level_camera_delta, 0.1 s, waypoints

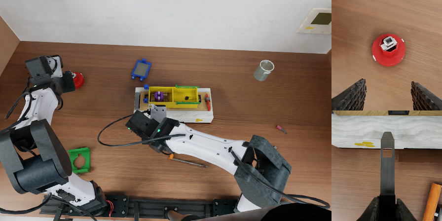R -18 735 286, -5 88 47, 100 4 3, 14. L -376 688 474, -17 71 69, 97 -1 25, 43. Camera 836, 2 89 45, 100 -2 0

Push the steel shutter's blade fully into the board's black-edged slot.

R508512514502501494486 L500500500500500500499
